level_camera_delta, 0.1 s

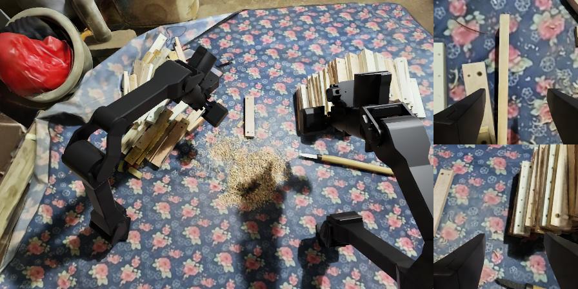R 276 579 323, -9 79 61, 99 0 14, 45. L -48 685 405, 22 95 23, 74 -1 -67, 49. Camera 781, -1 93 38, 100 1 0

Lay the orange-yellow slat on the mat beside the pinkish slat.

R500500500500500500501 L508505501500501501501
